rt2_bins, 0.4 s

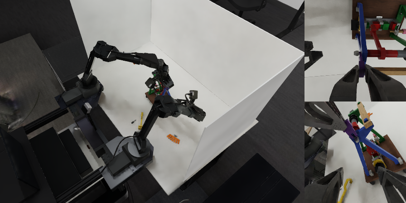R 340 -193 210, -1 95 -31, 81 -17 -56, 54. L 350 -100 261, 26 -3 -96, 14 99 1, 8. Camera -222 -696 1231, 36 46 -81, 79 -61 0

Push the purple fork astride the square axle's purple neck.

0 128 128 128 128 128 128 45 128 128 125 128 128 128 255
